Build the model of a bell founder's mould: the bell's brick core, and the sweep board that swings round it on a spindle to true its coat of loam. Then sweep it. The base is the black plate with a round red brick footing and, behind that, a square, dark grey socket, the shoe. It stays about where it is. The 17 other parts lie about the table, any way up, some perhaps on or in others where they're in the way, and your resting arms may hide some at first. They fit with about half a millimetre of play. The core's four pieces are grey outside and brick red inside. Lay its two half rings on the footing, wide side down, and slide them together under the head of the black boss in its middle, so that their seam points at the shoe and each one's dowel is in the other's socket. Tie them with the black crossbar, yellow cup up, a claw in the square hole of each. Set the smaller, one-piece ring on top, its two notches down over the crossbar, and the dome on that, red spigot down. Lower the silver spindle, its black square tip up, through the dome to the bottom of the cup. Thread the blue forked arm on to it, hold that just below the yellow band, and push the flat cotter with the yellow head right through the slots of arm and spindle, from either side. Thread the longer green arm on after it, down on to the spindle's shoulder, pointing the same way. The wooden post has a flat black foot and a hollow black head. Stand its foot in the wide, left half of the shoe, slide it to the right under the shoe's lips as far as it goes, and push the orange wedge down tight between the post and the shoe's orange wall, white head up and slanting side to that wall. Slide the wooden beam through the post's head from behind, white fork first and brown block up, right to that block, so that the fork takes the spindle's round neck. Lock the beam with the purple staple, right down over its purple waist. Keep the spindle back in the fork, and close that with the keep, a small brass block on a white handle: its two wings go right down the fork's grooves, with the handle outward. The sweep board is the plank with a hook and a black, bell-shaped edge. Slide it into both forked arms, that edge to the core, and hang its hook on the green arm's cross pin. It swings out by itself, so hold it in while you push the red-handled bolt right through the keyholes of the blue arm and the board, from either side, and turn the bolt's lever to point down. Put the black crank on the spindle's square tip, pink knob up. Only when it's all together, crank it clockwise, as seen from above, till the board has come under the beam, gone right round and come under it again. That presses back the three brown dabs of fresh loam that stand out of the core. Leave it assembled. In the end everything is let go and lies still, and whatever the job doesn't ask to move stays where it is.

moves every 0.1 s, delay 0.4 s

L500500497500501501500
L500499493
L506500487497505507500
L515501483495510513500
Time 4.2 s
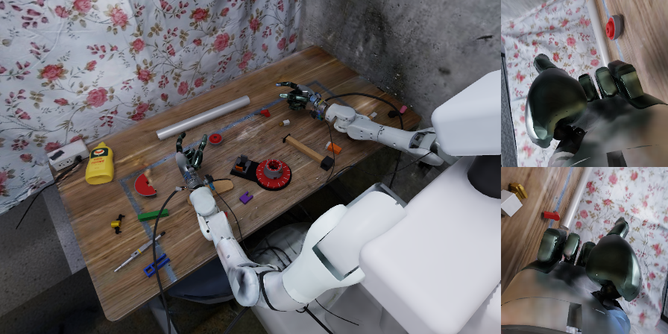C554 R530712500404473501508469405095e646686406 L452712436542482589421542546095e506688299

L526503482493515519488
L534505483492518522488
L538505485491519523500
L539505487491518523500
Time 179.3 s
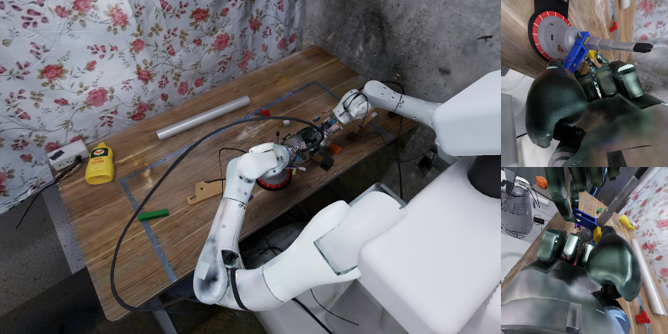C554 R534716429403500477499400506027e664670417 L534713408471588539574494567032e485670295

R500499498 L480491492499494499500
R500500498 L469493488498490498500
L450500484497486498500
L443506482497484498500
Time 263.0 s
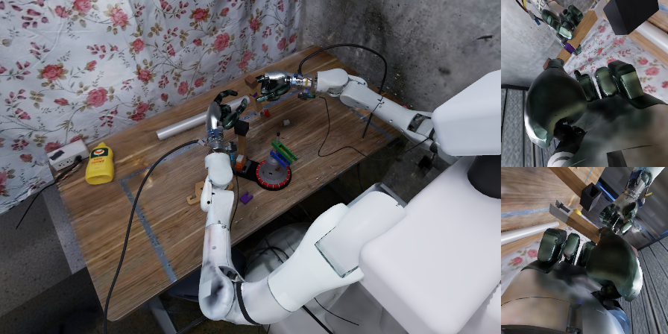C554 R504675450426501432568497426016e644680416 L493667440573499569431503573033e490674289

L513499511
L517498513
L514498512501501500500
L512498511
L507499508
L506500506
L505500506
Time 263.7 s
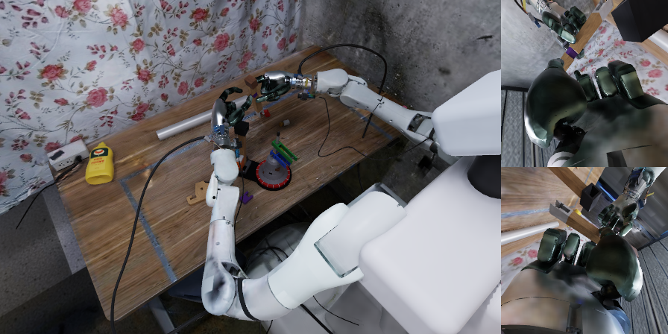C554 R504675450426501432568497426016e644680416 L498666444573499568432503573033e491675292

L506500506
L504500505
L504500504
L504500505
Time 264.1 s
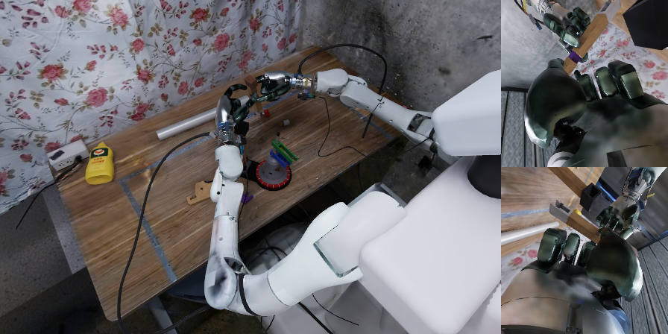C554 R504675450426501432568497426016e644680416 L501666447573498568432503573033e492677295

L503500503
hold
L499500500500500500465
L499501500500500500465
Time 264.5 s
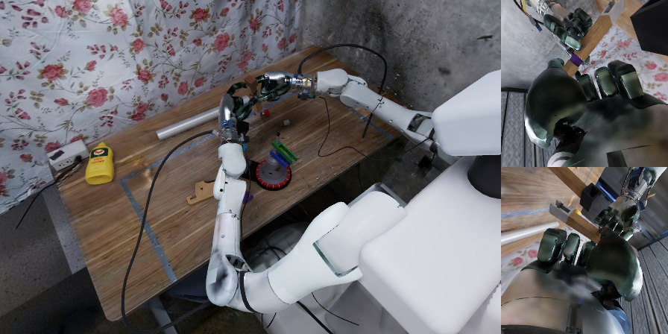C554 R504675450426501432568497426016e644680416 L503666449573498568432503573033e493677296

L500501500499500500488
L500501500499500500488
L500500500500500500488
hold
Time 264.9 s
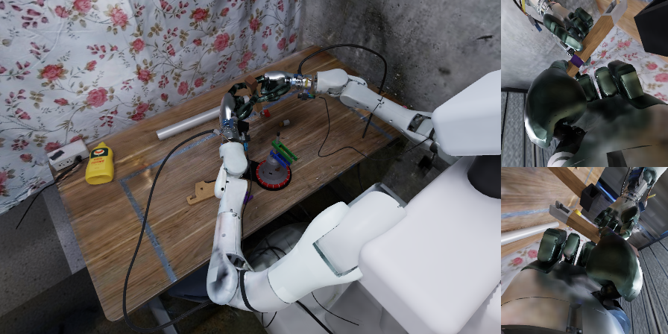C554 R504676450426501432568497426016e644680416 L503666449573498568432503573015e493677296

hold
hold
hold
R500500501500500500524
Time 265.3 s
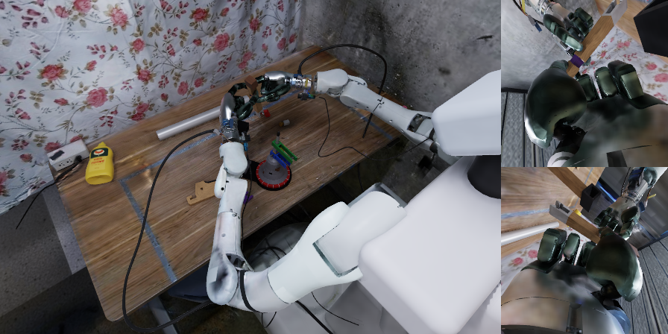C554 R504676450426501432568497426016e644680416 L503666449573499568432503573016e493677296

R500500501500500500524
R500500501500500500517
hold
hold
hold
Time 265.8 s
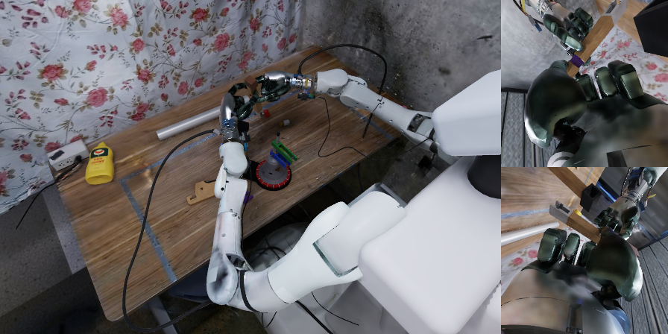C554 R504675450426501432568497426033e644680416 L503666449573499568432503573016e493677296

hold
R507500506
R515500513
R525501524
R531501529
R521501521 L501495498
